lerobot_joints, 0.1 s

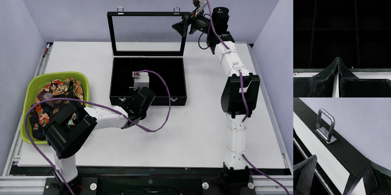R joints 4 136 127 4 -46 -2, 641 -137 275, 64 76 -6, 76 -64 -3, 70. L joints -48 106 56 18 -42 -22, 385 37 91, 92 -1 -39, -2 -100 -2, 0. Camera -162 12 949, 52 0 -85, -1 -100 0
{"right_j1.pos": 4.4, "right_j2.pos": 136.4, "right_j3.pos": 126.9, "right_j4.pos": 3.9, "right_j5.pos": -45.8, "right_j6.pos": -2.1, "right_grip.pos": 75, "left_j1.pos": -47.7, "left_j2.pos": 106.0, "left_j3.pos": 56.3, "left_j4.pos": 17.7, "left_j5.pos": -41.8, "left_j6.pos": -21.7, "left_grip.pos": 0}

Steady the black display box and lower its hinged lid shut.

{"right_j1.pos": 3.6, "right_j2.pos": 128.1, "right_j3.pos": 114.4, "right_j4.pos": 3.0, "right_j5.pos": -53.7, "right_j6.pos": -21.1, "right_grip.pos": 64, "left_j1.pos": -47.4, "left_j2.pos": 107.4, "left_j3.pos": 55.2, "left_j4.pos": 14.7, "left_j5.pos": -40.7, "left_j6.pos": -21.8, "left_grip.pos": 0}
